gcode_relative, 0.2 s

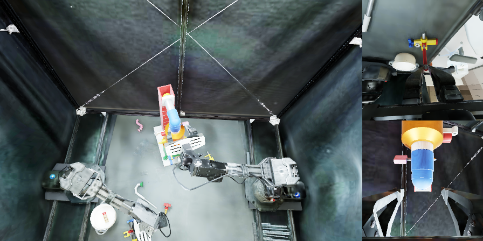R 164 0 401, 83 29 -48, -33 94 0, 61. L -216 184 119, -16 47 -87, -94 -34 -1, 11. Camera -207 7 1226, 44 -2 -90, 4 -100 4

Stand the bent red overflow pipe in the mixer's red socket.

T1 G91 G1 X0.0 Y0.0 Z0.0 A0.0 B0.0 C0.0 S62.0
T2 G91 G1 X0.3 Y0.5 Z-3.6 A0.0 B0.0 C0.0 S0.0
